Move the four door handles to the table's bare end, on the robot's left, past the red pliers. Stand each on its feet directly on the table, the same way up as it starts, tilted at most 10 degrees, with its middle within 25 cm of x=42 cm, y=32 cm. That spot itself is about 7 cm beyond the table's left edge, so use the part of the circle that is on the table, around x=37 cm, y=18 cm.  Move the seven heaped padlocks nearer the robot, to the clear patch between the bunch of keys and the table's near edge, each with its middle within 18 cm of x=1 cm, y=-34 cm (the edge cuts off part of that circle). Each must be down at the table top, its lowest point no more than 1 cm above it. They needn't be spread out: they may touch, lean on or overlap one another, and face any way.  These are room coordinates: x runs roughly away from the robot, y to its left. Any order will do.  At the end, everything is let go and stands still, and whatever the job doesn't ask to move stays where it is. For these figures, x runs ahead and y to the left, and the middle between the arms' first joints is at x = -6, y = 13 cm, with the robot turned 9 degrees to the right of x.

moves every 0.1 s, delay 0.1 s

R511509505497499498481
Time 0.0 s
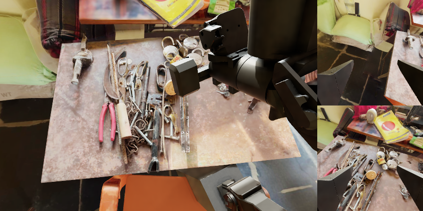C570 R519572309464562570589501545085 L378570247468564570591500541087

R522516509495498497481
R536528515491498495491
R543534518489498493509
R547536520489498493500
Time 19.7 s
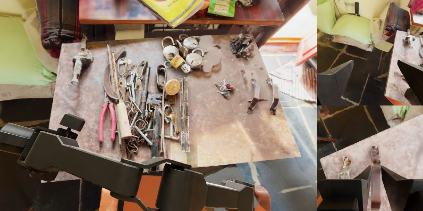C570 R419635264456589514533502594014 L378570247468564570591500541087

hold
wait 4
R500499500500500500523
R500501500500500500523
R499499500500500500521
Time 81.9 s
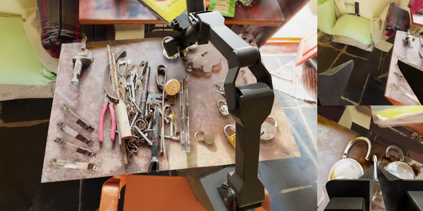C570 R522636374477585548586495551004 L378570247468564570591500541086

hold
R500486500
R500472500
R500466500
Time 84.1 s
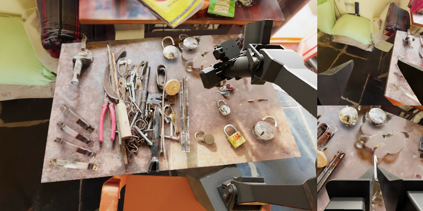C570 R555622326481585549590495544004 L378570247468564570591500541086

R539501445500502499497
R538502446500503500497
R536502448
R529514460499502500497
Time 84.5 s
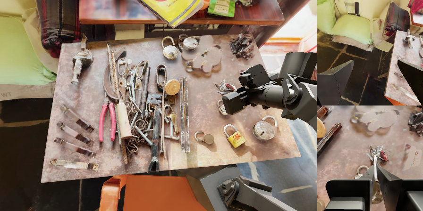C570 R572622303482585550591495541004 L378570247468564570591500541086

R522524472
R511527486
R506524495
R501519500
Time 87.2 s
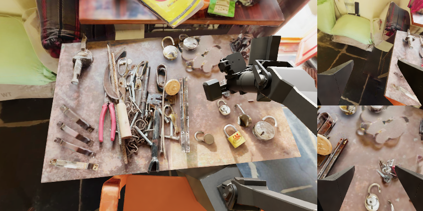C570 R547623327483587547593498537078 L378570247468564570591500541086

R457502546498502501500
R456503545498502501500
R456503545498502501500
R456502545
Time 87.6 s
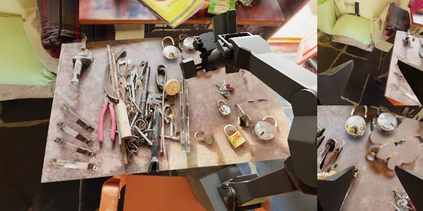C570 R530624345483588545594500535078 L378570247468564570591500541086

R459501543498501500500
R462502540498501500500
R469501533
R474500528500502501500
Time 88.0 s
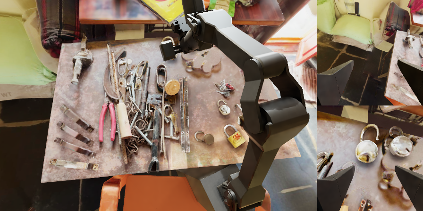C570 R516626360484589543594501533078 L378570247468564570591500541086

R481501519
R486501513
R492501506
R498500503
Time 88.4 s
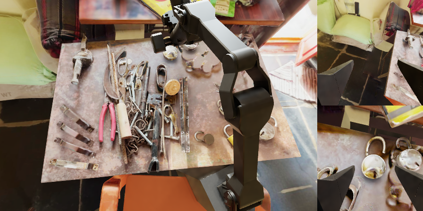C570 R511626364484589543595502532078 L378570247468564570591500541086

hold
hold
hold
hold
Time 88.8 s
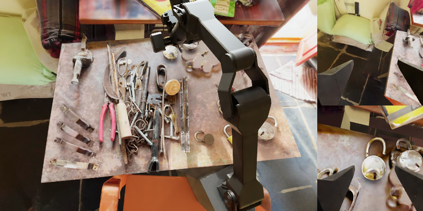C570 R512626365484589543595502532078 L378570247468564570591500541086

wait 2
R499511500499500500506
R500523501499500500506
R500528501
R500526500
R501518501
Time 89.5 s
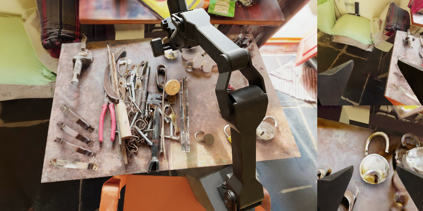C570 R511635365484589542595502532083 L378570247468564570591500541086

R501514500
R500508500500500500460
R500502500500500500460
R500500499499500500460
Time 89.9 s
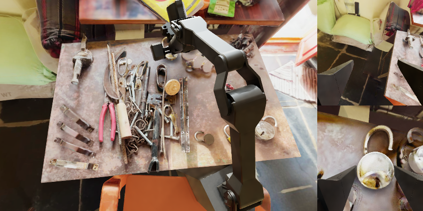C570 R511639365484589542595502532061 L378570247468564570591500541086

R500500500500500500460
R500500500500500500460
R501500500500500500460
R502486496
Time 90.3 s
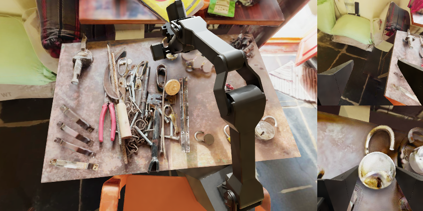C570 R511639365484589542595502532061 L378570247468564570591500541086

R504473491
R503467490
R503468490
R501481495
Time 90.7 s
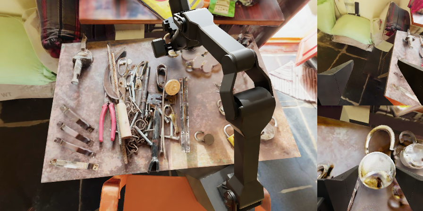C570 R513629361484590541595502532061 L378570247468564570591500541086

R500493498
hold
hold
R499498501
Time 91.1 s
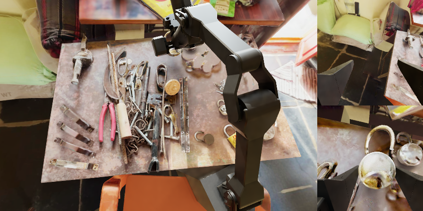C570 R513627361484590541595502532061 L378570247468564570591500541086

hold
R499498501
hold
hold
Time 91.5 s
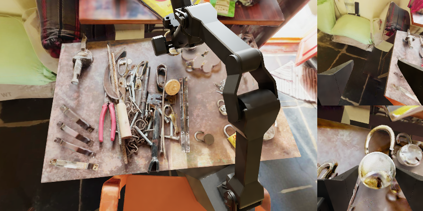C570 R513627361484589542595502532061 L378570247468564570591500541086

R506499485500502500490
R513500471500504500490
R520501454499505500490
R525499446500507499490
R528500440500507499490
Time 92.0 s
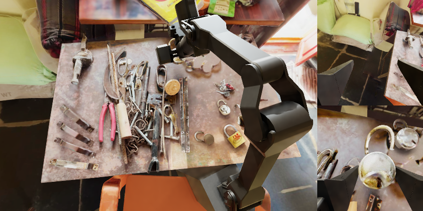C570 R520626344487590542596502526061 L378570247468564570591500541086

R528500440500507500490
R527500440499507500490
R527500440499508500490
R528500440500508500490
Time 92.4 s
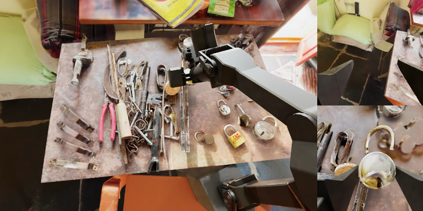C570 R530625320491590543599502516060 L378570247468564570591500541086

R528500440500508500490
R526502442500507500490
R525504444500507500490
R519515456499505500490
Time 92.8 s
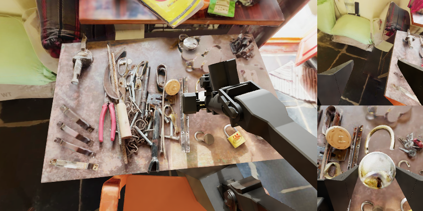C570 R541625297495589545600502507060 L378570247468564570591500541086

R514526469499504500490
R507528485
R503524494
R501518499
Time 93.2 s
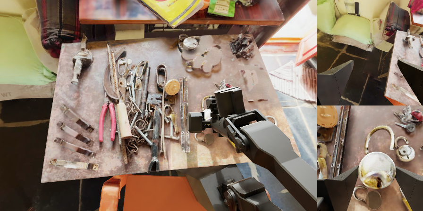C570 R544634289497589545600502504060 L378570247468564570591500541086

R501515499
R500508500
R500503500
hold
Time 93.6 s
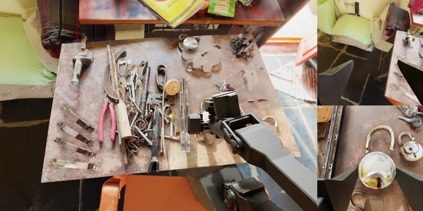C570 R544638289497589545600502503060 L378570247468564570591500541086

hold
R500500500500501500519
R500500500500501500519
R500500501500500500518
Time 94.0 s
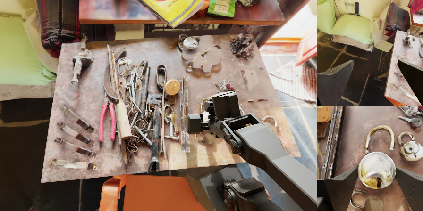C570 R544637289497589545600502503078 L378570247468564570591500541086

hold
hold
hold
hold
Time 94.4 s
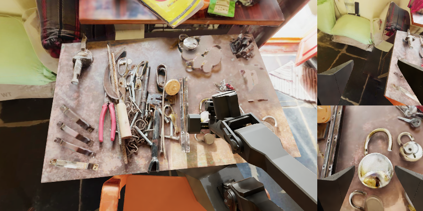C570 R545637289497589545600502503077 L378570247468564570591500541086

hold
R500484500
R500467501
R497464521501499500500
R495470542502498500500
R493483559503498500500
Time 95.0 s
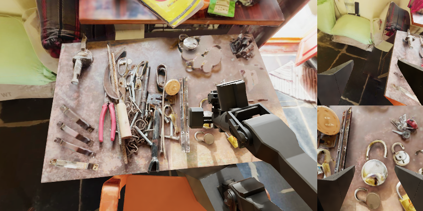C570 R544625297497589546600502504077 L378570247468564570591500541086

R491495564502497500500
R491501567502497501500
R491500567503497501500
R492500567503497500500
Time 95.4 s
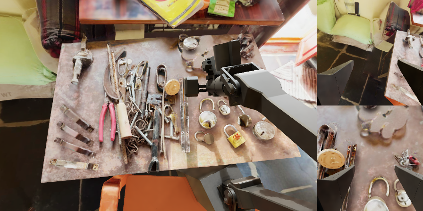C570 R540624327494587549600502508077 L378570247468564570591500541086

R491500567502497500500
R492501568502497500500
R492501567502497500500
R492501564503498500500
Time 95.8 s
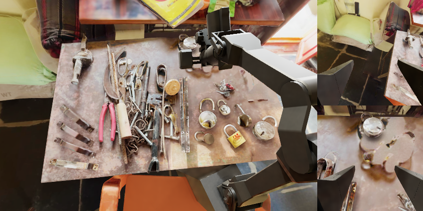C570 R537625354493585551599502512077 L378570247468564570591500541086

R491500561503498501500
R493500551502498501500
R494501542501498500500
R497501530
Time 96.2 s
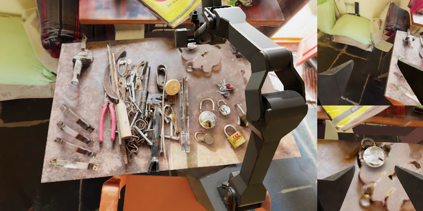C570 R534626374491584553599502514077 L378570247468564570591500541086

R498501521501499500500
R498501510
R499500503
hold
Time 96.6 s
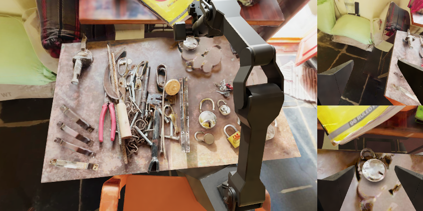C570 R534626378490584554599502515077 L378570247468564570591500541086

hold
R501513500
R501525500
R500528500
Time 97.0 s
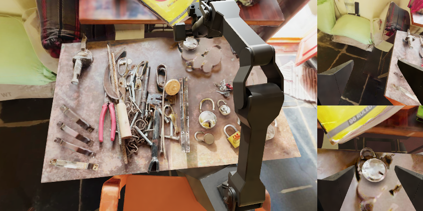C570 R534632378490584554599502515077 L378570247468564570591500541086

R500525500
R500518500
R500516500
R500508500499499500460
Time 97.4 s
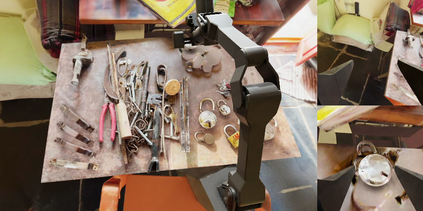C570 R534638378490584554599502515077 L378570247468564570591500541086

R499504499499499500460
R501500500500500500460
R501501500500500500460
R500500500500500500460
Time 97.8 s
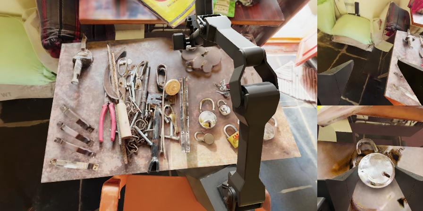C570 R534639377490584553599502516059 L378570247468564570591500541086

R500500500500500500460
R501487497
R502473494
R503466494
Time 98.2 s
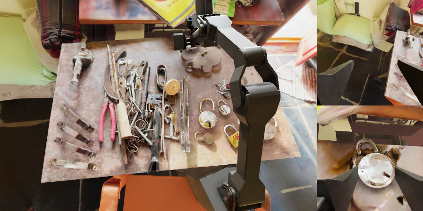C570 R534636376490585552599502515059 L378570247468564570591500541086

R503466496
R501480497
R500492499
hold
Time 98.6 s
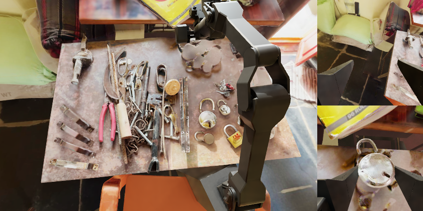C570 R535627375490585553599502515059 L378570247468564570591500541086

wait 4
R510499488
R520498476500501500490
R533499463
R539499454500502500490
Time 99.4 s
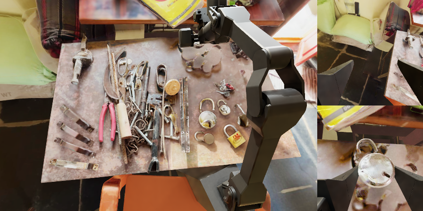C570 R542626366491585553599502514059 L378570247468564570591500541086

R540498450500502500490
R541499449500503500490
R541499450
R541499450500502500490
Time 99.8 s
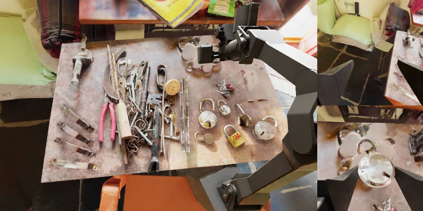C570 R559625346492584553599502511059 L378570247468564570591500541086

R542499450
R541498450500502499490
R541499450500502499490
R542499449500503500490
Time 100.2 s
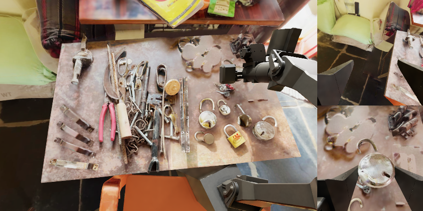C570 R575624326495584553600501508059 L378570247468564570591500541086

R539501451
R538502453500502500490
R529514465
R520525475
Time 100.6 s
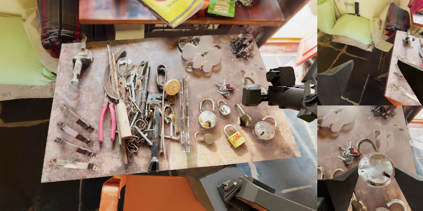C570 R590626308496584554600501505059 L378570247468564570591500541086

R509528487
R504524495
R501518500
R500514501
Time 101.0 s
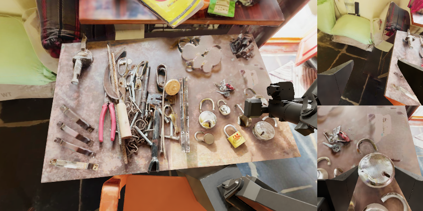C570 R593636304496584554600501505059 L378570247468564570591500541086

R499507500
R500502501
hold
hold
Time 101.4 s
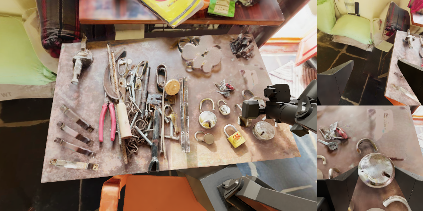C570 R593637305496584554600501505059 L378570247468564570591500541086

hold
R499500500500500500518
R500500500500500500518
R500501500500500500517
hold
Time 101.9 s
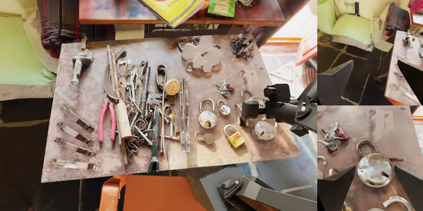C570 R593637305496584554600501506078 L378570247468564570591500541086

hold
hold
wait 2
R499487500
R500473500
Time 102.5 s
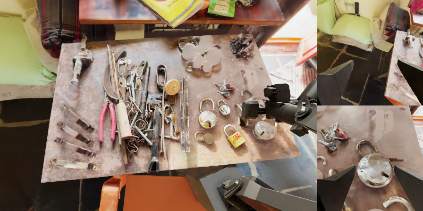C570 R593636305496584554600501506074 L378570247468564570591500541086

R500459502500501500512
R499455502500501500512
R498459504500500500506
R498466505
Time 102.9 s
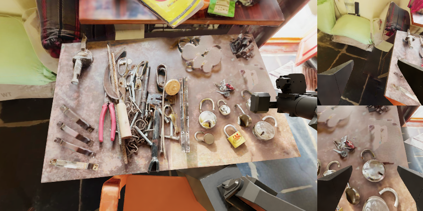C570 R592620306496584554600502505087 L378570247468564570591500541086

R497476504
R498482503
R499491501
R500496500
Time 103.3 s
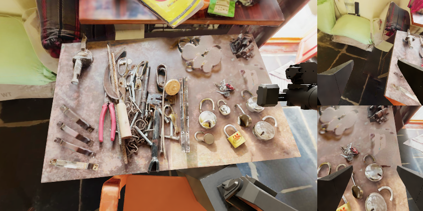C570 R591612307496584554600502505086 L378570247468564570591500541086

R501499500
hold
hold
hold
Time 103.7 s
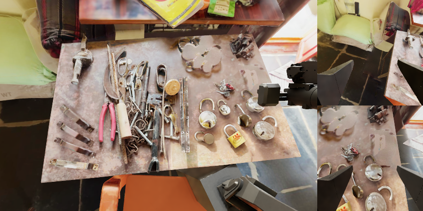C570 R591612307496584554600502505086 L378570247468564570591500541086

hold
hold
hold
hold
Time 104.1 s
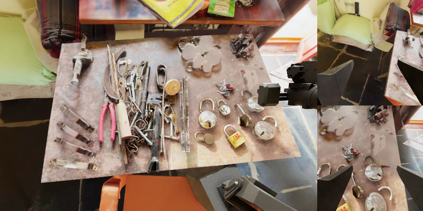C570 R591612307496584554600502505086 L378570247468564570591500541086

hold
hold
hold
hold
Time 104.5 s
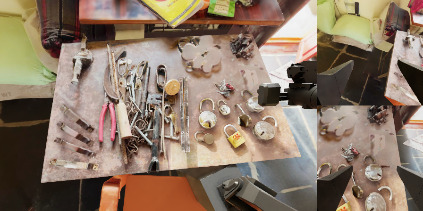C570 R591612307496584554600502505086 L378570247468564570591500541086

done
